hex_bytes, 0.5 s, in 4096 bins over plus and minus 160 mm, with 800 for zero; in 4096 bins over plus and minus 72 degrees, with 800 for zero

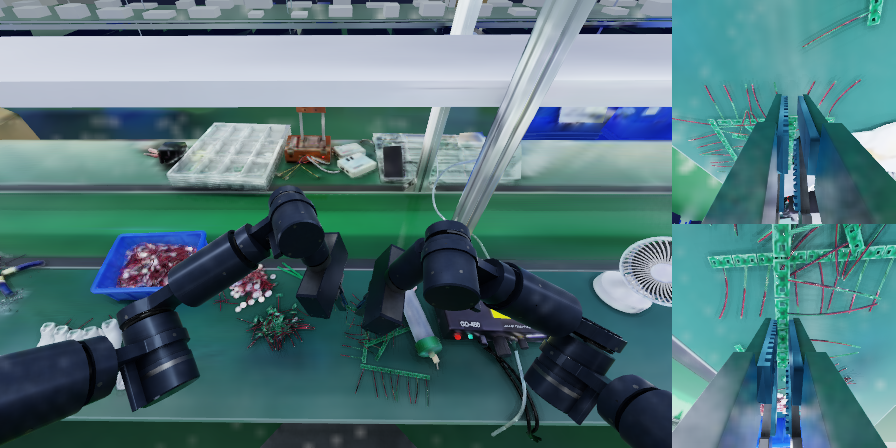R 54 588 289, -35 93 10, -26 0 -97, 8. L 11 587 301, 30 95 -8, 26 1 97, 7. Base. Head 0 46. Camera 652, 0 72 69, 100 1 0

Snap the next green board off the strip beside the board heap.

7FB8017FA7FF7FD7FEFFF8397FC8427F965A80DFFF800800800800800
